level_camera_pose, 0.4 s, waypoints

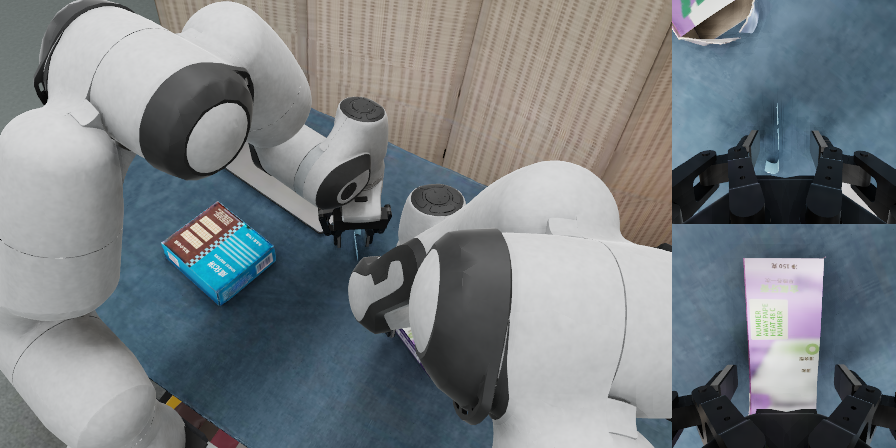R 132 914 490, 0 100 -1, -85 0 -52, 85. L 33 916 667, -2 100 -1, -100 -2 -7, 46. Camera 943, 0 79 61, 100 0 0
R533728373500600499415500448085 L508729417498600499400498493046

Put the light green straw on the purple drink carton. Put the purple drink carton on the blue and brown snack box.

R533729373500600500414500448084 L510730417500600500400500491031
